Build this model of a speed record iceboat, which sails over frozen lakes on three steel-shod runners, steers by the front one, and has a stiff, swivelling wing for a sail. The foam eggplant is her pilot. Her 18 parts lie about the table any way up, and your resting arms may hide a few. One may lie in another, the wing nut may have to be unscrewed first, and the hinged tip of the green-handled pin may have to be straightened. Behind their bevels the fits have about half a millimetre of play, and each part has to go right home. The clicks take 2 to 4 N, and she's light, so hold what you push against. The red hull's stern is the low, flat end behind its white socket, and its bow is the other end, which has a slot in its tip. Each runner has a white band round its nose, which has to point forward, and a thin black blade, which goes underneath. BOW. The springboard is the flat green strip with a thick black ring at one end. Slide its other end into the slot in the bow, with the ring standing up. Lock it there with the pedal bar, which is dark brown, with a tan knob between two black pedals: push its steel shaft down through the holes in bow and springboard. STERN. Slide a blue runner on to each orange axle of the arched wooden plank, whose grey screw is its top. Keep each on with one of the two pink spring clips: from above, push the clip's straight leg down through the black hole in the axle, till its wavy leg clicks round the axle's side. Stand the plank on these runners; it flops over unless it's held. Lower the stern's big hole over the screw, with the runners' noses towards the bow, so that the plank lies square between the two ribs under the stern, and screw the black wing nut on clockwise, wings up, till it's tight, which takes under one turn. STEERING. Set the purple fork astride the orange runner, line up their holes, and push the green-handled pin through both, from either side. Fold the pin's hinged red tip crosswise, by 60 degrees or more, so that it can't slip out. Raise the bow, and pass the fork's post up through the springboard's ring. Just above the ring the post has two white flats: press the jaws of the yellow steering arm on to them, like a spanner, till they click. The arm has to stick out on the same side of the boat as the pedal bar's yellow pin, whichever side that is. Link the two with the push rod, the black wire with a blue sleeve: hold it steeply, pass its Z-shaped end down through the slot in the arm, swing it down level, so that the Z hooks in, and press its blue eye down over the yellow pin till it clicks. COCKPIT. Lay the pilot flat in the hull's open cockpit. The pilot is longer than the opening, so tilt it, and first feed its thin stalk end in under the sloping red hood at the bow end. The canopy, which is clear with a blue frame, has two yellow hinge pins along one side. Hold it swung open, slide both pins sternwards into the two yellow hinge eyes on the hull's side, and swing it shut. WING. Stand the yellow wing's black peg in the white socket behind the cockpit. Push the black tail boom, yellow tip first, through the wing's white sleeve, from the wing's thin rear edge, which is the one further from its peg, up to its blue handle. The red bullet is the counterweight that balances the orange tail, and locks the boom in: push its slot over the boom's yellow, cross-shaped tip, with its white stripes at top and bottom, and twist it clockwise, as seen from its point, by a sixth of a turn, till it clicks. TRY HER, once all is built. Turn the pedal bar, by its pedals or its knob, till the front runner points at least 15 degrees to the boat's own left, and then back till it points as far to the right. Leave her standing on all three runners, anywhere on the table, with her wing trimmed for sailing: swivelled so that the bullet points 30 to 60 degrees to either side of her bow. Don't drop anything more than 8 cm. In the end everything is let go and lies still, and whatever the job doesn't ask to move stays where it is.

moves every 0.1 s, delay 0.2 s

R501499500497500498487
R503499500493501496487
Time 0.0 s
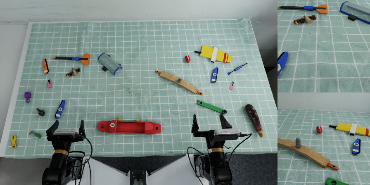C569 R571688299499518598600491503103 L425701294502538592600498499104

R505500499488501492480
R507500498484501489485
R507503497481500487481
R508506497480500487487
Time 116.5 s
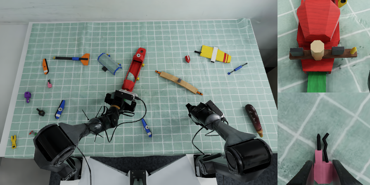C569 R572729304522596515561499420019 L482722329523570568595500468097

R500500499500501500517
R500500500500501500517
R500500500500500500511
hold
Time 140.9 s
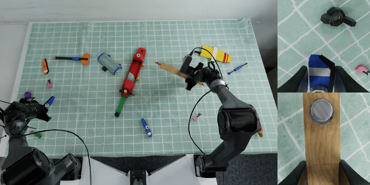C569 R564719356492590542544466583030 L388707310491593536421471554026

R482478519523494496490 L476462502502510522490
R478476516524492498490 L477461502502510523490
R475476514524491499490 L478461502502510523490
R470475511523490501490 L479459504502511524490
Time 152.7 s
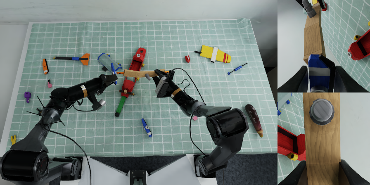C569 R518697351440518578529414542030 L474678336575538554455589501026

L500496500
L500498500
hold
hold
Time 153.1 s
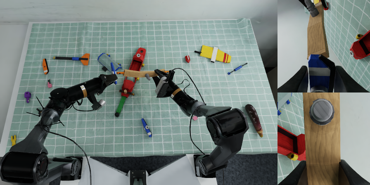C569 R518697351440518578529414542030 L474677336575537555455589502026

L501498500500499500508
L501498500
L502499500500499501500
L503500501
L504501502
L506502502
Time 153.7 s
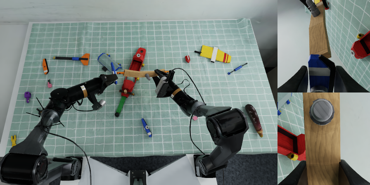C569 R518697351440518578529414542030 L475677335575537555454589502026

L506502503
L506503504
L505503503
L504503502
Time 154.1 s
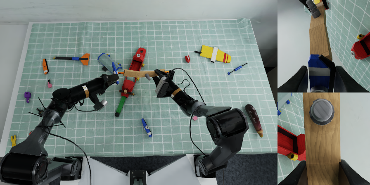C569 R518697351440518578529414542030 L476677336574537556454589502026

L503503502
L503503501
L503502501
L502501501
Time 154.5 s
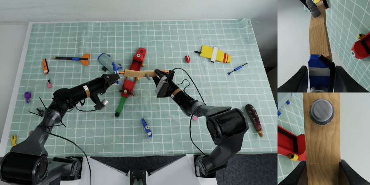C569 R518697351440518578530414542030 L477677336574537556454589502026

hold
hold
hold
hold
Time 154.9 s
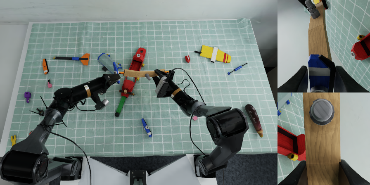C569 R518697351440518578530414542030 L477678336574538556454589501026

L503501501
L506503501
L509504502
L510505503
L508503503
L507503503
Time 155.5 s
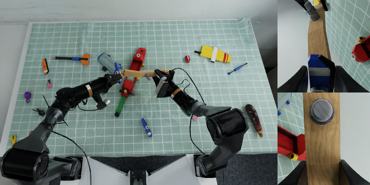C569 R517697351440517578529414542030 L479679337574538555454589502026

L506503503
L507503503
L507503503
L507503503
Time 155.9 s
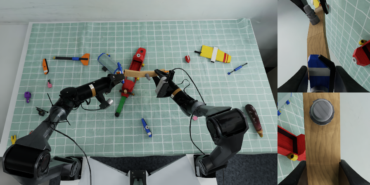C569 R517697351440517578529414542030 L482680338575538555454589502026

L505502503
L503502501
L502502500
R498500499 L502502500
